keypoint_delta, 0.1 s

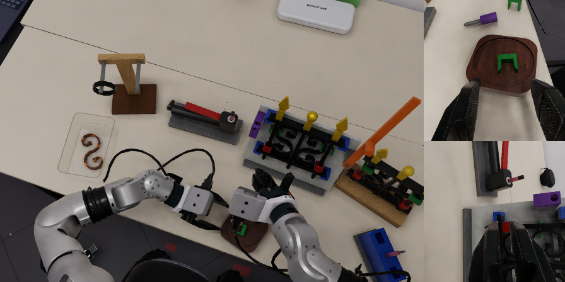R 90 765 218, -32 52 79, 28 -75 61, 11. L 19 872 156, 82 49 -29, -37 7 -93, 47. Camera 922, 0 93 36, 100 0 0

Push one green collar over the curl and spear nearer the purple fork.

R499500495496515483496511492 L504506501492499488496510496
